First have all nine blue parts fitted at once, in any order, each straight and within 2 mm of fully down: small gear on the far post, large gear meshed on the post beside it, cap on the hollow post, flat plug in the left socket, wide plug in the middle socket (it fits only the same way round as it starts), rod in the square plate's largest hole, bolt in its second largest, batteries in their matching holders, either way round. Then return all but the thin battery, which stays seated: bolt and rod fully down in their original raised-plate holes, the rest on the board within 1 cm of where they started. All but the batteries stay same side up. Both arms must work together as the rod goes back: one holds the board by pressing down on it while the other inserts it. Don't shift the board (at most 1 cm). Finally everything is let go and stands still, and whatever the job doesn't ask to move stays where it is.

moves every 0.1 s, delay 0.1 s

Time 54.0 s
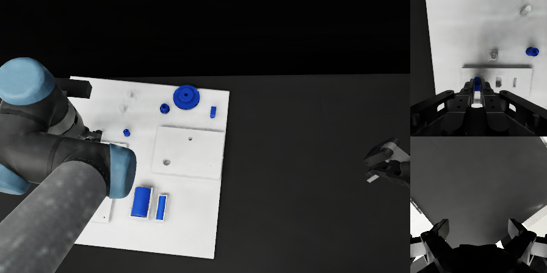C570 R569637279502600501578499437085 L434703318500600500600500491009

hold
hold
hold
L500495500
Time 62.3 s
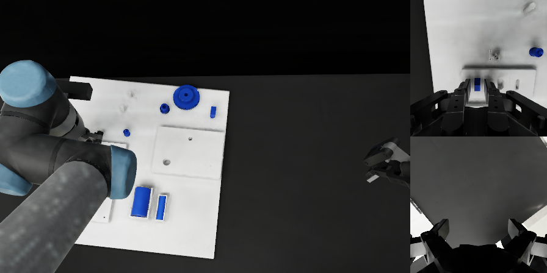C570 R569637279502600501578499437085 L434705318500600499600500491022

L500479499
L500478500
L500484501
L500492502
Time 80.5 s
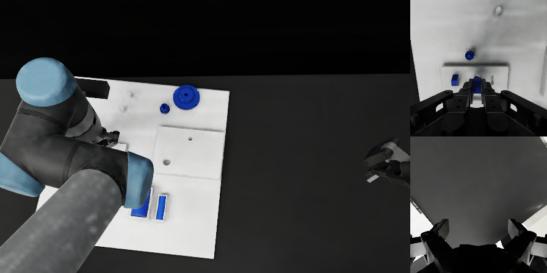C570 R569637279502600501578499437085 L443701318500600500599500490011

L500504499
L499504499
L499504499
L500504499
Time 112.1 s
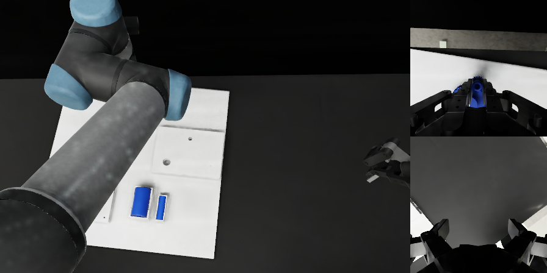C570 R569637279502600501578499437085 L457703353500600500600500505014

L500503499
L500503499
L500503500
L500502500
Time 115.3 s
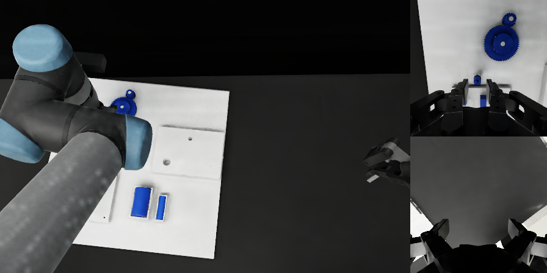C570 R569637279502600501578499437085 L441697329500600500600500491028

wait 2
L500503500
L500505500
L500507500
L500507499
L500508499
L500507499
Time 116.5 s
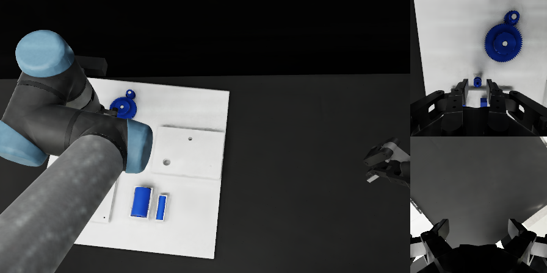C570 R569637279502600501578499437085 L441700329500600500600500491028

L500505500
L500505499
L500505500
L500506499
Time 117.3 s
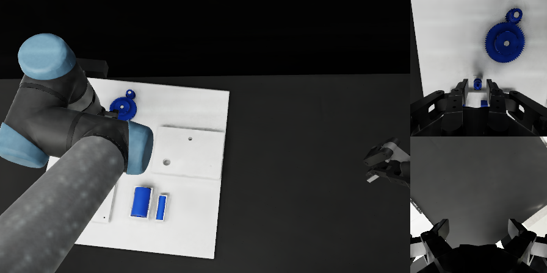C570 R569637279502600501578499437085 L441702329500600500600500491028

L500504500
L500503500
L500502499
L500501499499500500472
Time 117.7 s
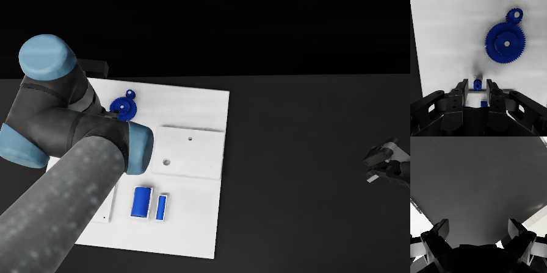C570 R569637279502600501578499437085 L441703329500600500600500491028

L500501499499500500472
L500500500500500500473
L500500500500500500488
L500499500500500501488
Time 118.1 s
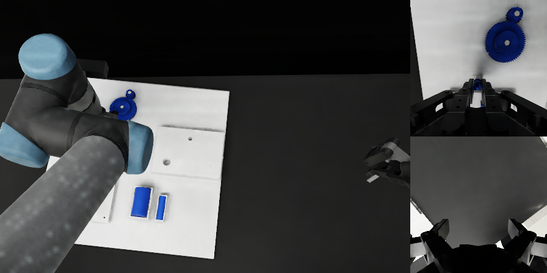C570 R569637279502600501578499437085 L441703329501600500600499491012

L500499500500500501488
hold
hold
hold
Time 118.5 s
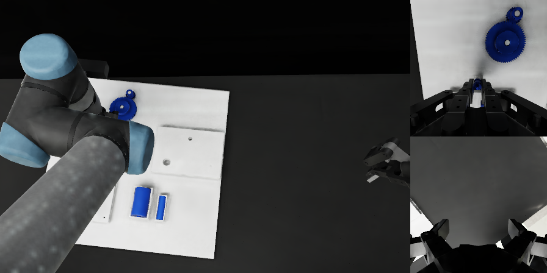C570 R569637279502600501578499437085 L441703329500600500600500491012

L500498501
L500497502
L500494502
L501493501
L501489501
L501486501
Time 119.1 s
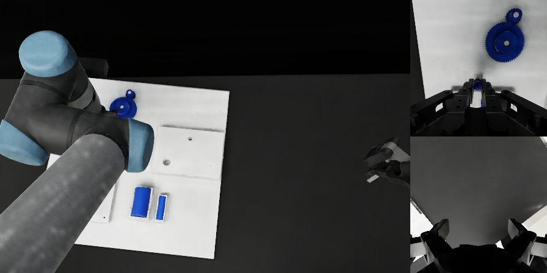C570 R569637279502600501578499437085 L441701329500600499600500491012

L501489501
L501494501
L501498501
L501498501
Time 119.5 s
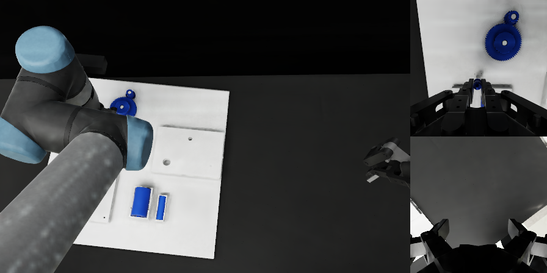C570 R569637279502600501578499437085 L441698329500600499600500491012

L501498501
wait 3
L516506501
L545519499502500499490
L557524497
L537518496
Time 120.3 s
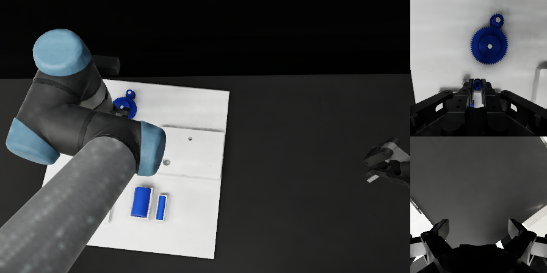C570 R569637279502600501578499437085 L454703329501600502600500491012

L511507498
L499504498
L499504498
L499503498
L499503499
L499502499
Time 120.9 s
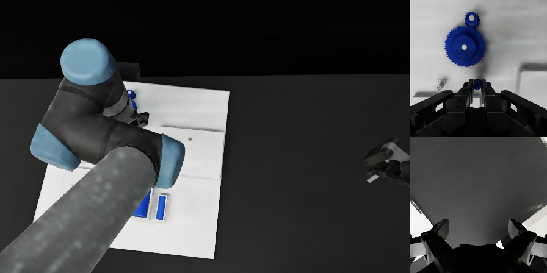C570 R569637279502600501578499437085 L457704329501600502600500491012

L500502499
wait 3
L500501500
L500502500
L500503500501500500490
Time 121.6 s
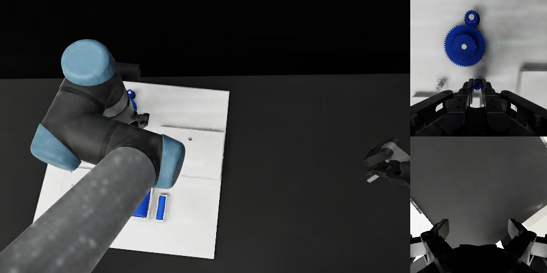C570 R569637279502600501578499437085 L457705329500600501600500491012

L500503500
L500503500
L500503500
L500503500
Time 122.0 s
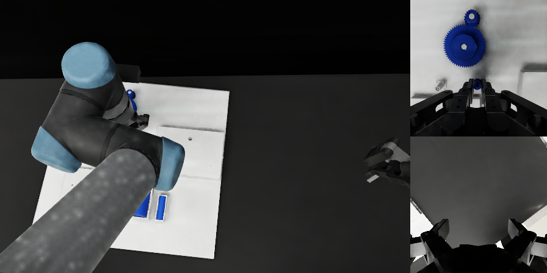C570 R569637279502600501578499437085 L457706329501600502600500491012

L500503500
hold
L500500500
hold
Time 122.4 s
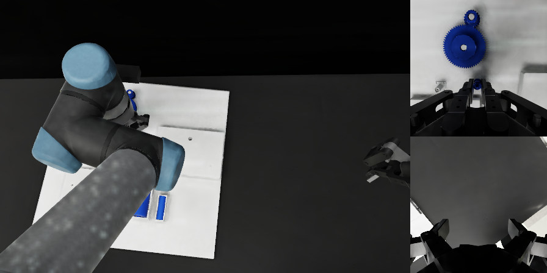C570 R569637279502600501578499437085 L457706329501600503600500491012

hold
hold
L500500500500500500514
L500500500500500500514
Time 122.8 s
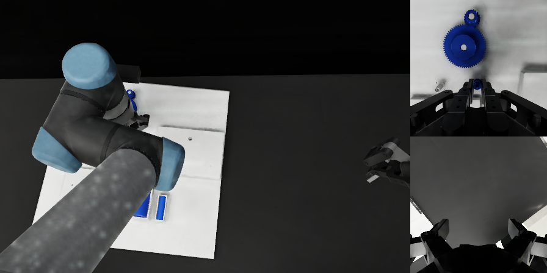C570 R569637279502600501578499437085 L457706329501600502600500491012

L500499500500500500514
L500499500500500500507
L500490500
L500480501
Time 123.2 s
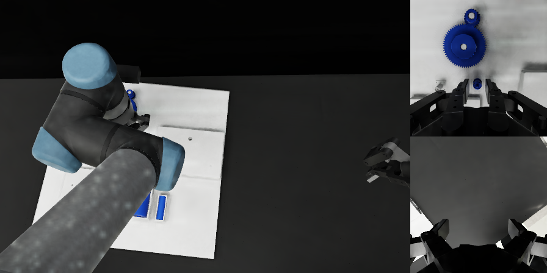C570 R569637279502600501578499437085 L456706329500600502600500491026

L500478501501500500518
L501484501501500500518
L501492501501500500517
L501495501500500500505
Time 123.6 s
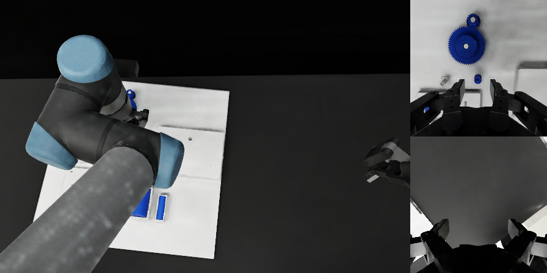C570 R569637279502600501578499437085 L456700329500600502600500491044

L501497502
L501497502
L501498501
L500498501
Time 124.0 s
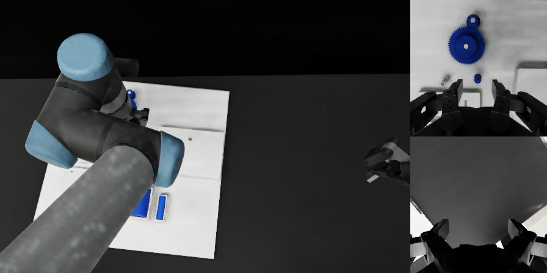C570 R569637279502600501578499437085 L457700329500600502600500491044

L500498501
hold
L498500516
L492504545498500500500
L488508556
L491507536
L496504510
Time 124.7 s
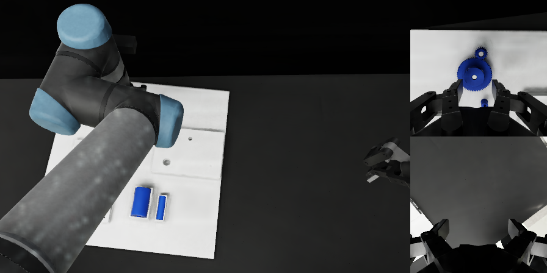C570 R569637279502600501578499437085 L454701343500600501600500491044

L499502499
L499502499
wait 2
L499503499
L499504499
L499505500
L500504500
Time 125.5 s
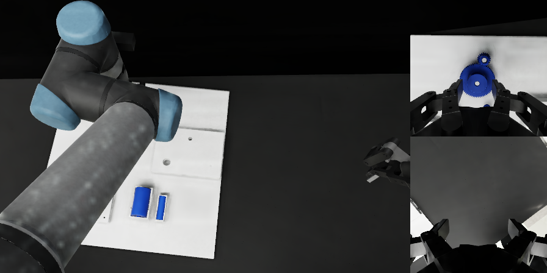C570 R569637279502600501578499437085 L453702344500600501600500491044

L500503499
L500503499
L500503500
L500504500
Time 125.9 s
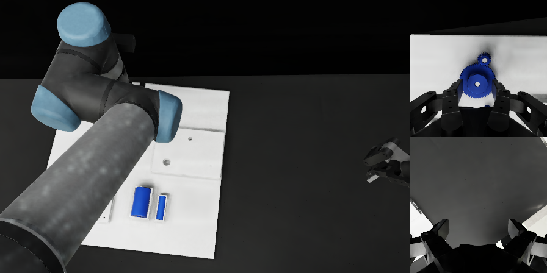C570 R569637279502600501578499437085 L453703344500600500600500491044

L500503500
L500503500
L500503500
L500504500
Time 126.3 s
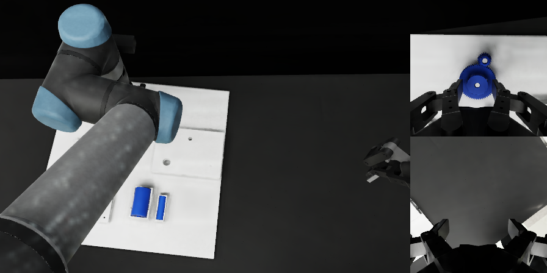C570 R569637279502600501578499437085 L453704344500600500600500491044

L500504500
L500504500
L500503500
L500502499
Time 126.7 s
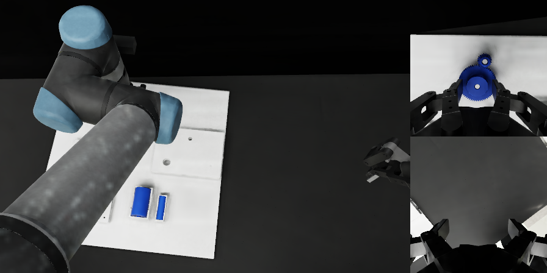C570 R569637279502600501578499437085 L453705344500600500600500491044

L500501499
L500500499499501500460
L500499500499501500460
L500499500500500500460
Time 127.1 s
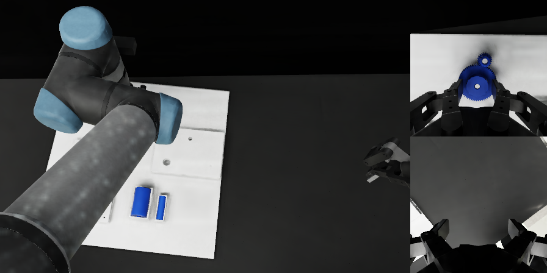C570 R569637279502600501578499437085 L453705344500600500600500490031

L500499500500499500469
L500499500500500500469
L500499500500501500469
hold
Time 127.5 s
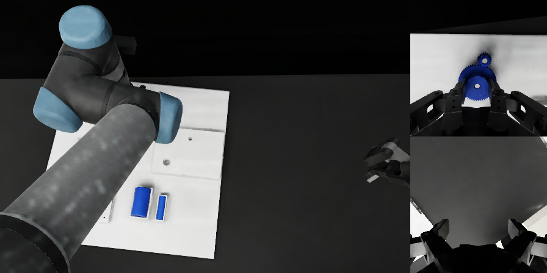C570 R569637279502600501578499437085 L453705344500600500600500491031

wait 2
L500498501
L500496502
L500494502
L500493501
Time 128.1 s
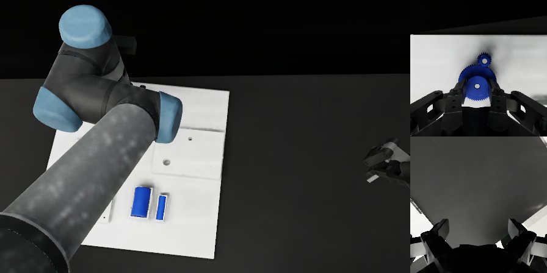C570 R569637279502600501578499437085 L453704344500600500600500490031

L500492501
L500491502
L500491502
L500491502
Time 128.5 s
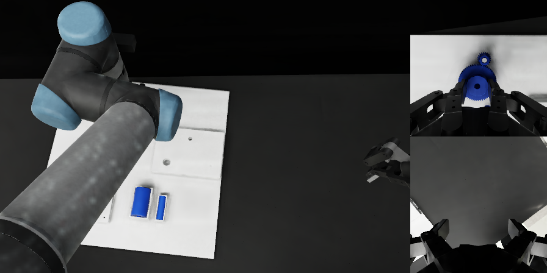C570 R569637279502600501578499437085 L453703344500600500600500490031

L500491501
L500491501
L500486501
L500482502
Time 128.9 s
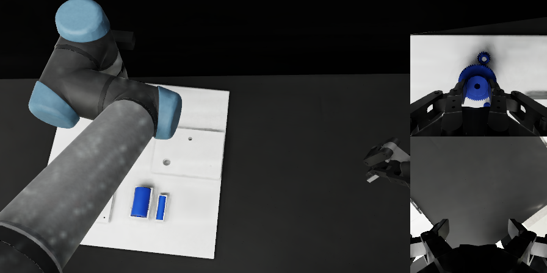C570 R569637279502600501578499437085 L453700344500600500600500490031

L500486502
L500493502
L500497501
L500497501
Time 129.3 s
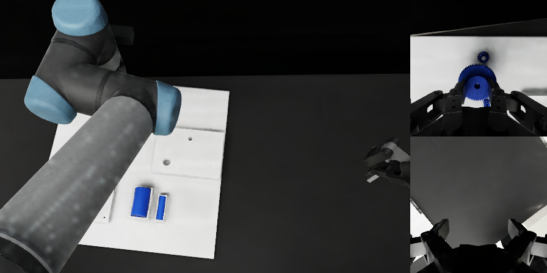C570 R569637279502600501578499437085 L453697344500600500600500490031

L500498501
hold
hold
L536506511
L607520525
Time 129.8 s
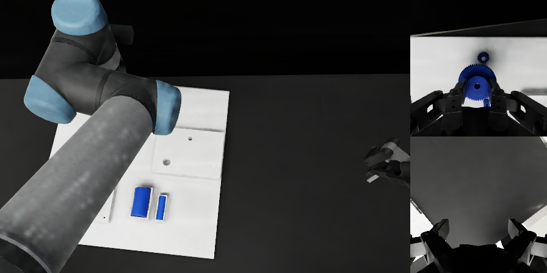C570 R569637279502600501578499437085 L454696345500600500600500490031

L598519521
L591520512
L539510502
L530509501
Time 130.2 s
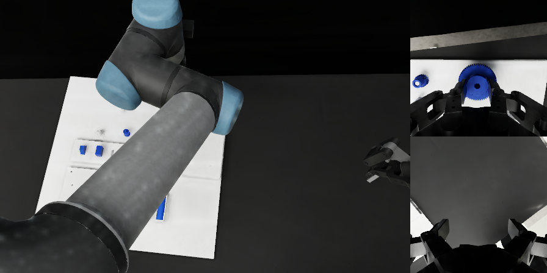C570 R569637279502600501578499437085 L486702352500600501600500490031

L501503498
L501503499
L501503499
L501503499
L501502499
L501502499
hold
L500502499
L500503499
L500503499
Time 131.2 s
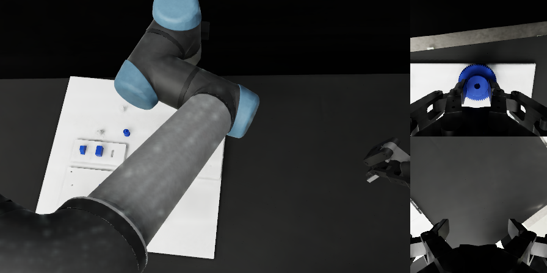C570 R569637279502600501578499437085 L490703352500600500600500490031

L500503500
L500503500
L500503500
L500503500
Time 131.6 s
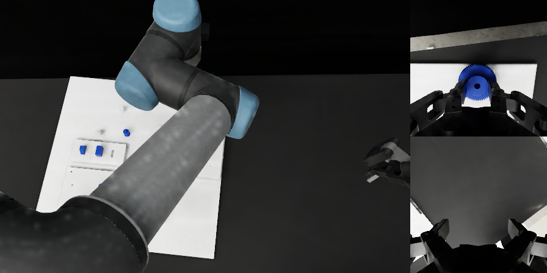C570 R569637279502600501578499437085 L490704352500600500600500490031

L500503500
L500502499
hold
hold
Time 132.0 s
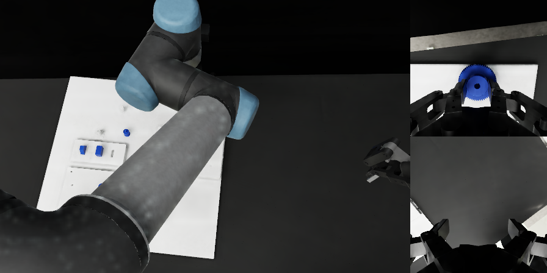C570 R569637279502600501578499437085 L490705352500600500600500490031

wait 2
L500500500499499500514
L500500500499499500513
L500500500500500500513
L499499500500500500508
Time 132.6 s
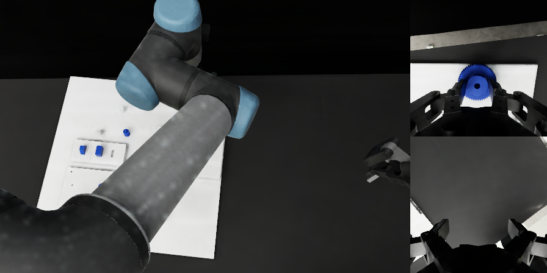C570 R569637279502600501578499437085 L490705352500600499600500491040

L499490501
L500481501
L500480501501500500484
L500485501501500500484
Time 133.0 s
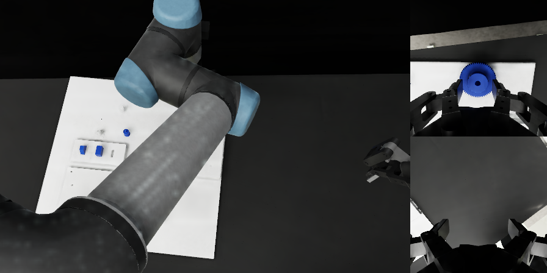C570 R569637279502600501578499437085 L490702352500600499600500491044

L500491501501500500485
L500495501
L500496501
L500497501
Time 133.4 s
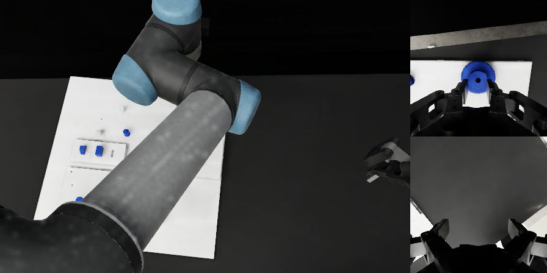C570 R569637279502600501578499437085 L489700352500600499600500491028

L500497501
L500498501
hold
L466501505
L403505509
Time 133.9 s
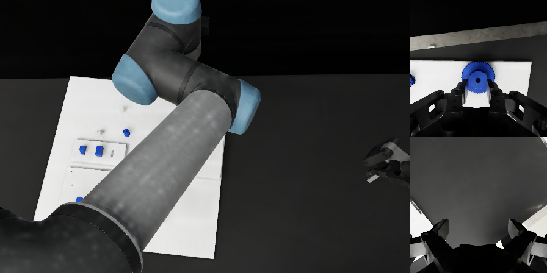C570 R569637279502600501578499437085 L487699352500600500600500491028

L378507506
L420505501
L475502499
hold
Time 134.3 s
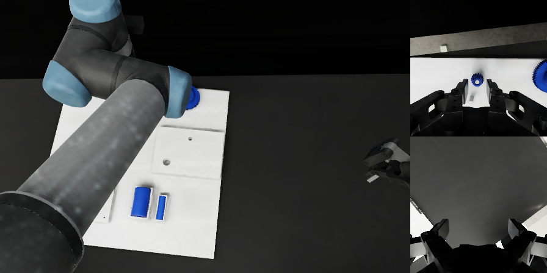C570 R569637279502600501578499437085 L457701353500600500600500491028

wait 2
L500502500
L500504500
L500505500
L500506500
L499505499
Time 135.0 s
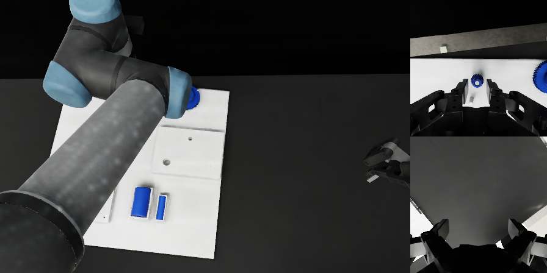C570 R569637279502600501578499437085 L457701353500600500600500491028

L499506499
L499506499
L500506499
L500506499
